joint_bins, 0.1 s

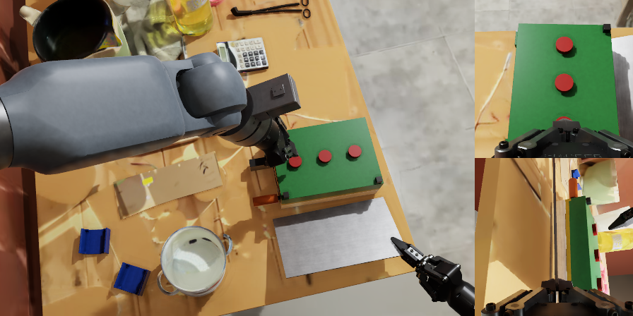R joints -81 -13 -20 123 -27 0 49, 307 -226 48, 70 65 -31, 33 8 94, 3. L joints 109 74 -68 -102 -106 23 21, 450 -49 108, 8 -41 -91, -98 -20 0, 0. Camera 158 -8 868, 35 8 -93, 3 -100 -7

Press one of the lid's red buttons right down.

128 128 128 128 128 128 128 0 128 128 128 128 128 128 128 0
